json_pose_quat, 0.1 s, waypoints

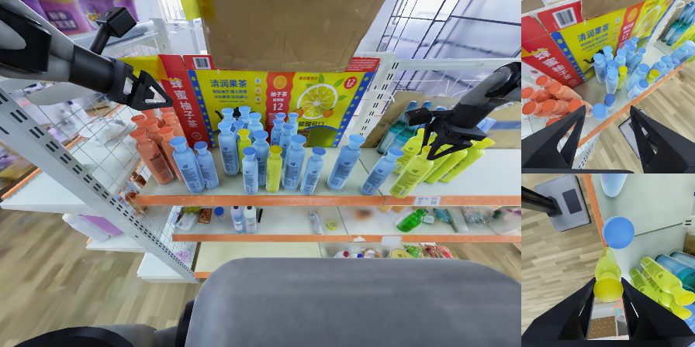R 429 -403 205, 1 2 -100, 97 -25 1, 38. L 440 288 344, 63 -44 -64, -57 -82 0, 69. Base. Camera 66 60 494, 69 0 -72, 1 -100 0
{"right": {"position": [0.429, -0.403, 0.205], "rotation": [0.005, -0.791, -0.612, -0.013], "gripper": 0.038}, "left": {"position": [0.440, 0.288, 0.344], "rotation": [0.125, 0.864, -0.272, 0.405], "gripper": 0.069}, "base": [0.000, 0.000, 0.000]}

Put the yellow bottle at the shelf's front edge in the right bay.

{"right": {"position": [0.507, -0.442, 0.203], "rotation": [0.009, -0.802, -0.597, -0.016], "gripper": 0.000}, "left": {"rotation": [0.127, 0.863, -0.276, 0.403], "gripper": 0.070}, "base": [0.000, 0.000, 0.001]}
